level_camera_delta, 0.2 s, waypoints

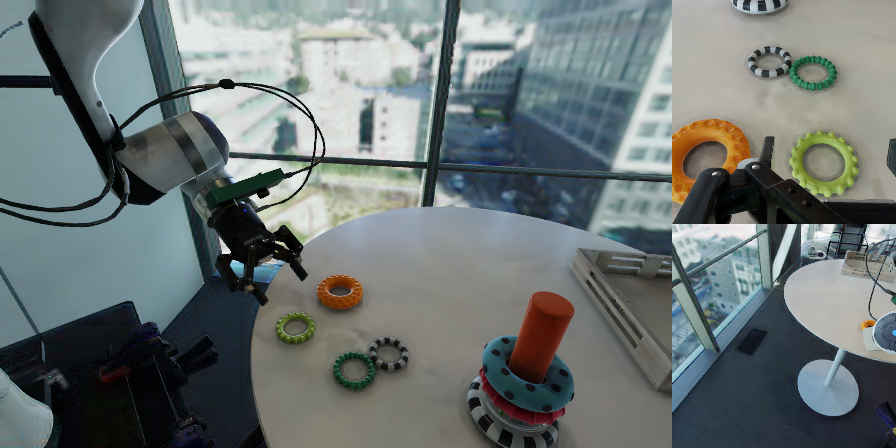R -85 361 442, 62 56 -55, -68 2 -74, 81. Camera 432, 0 47 88, 100 0 0

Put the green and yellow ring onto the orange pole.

R492507498501498504499
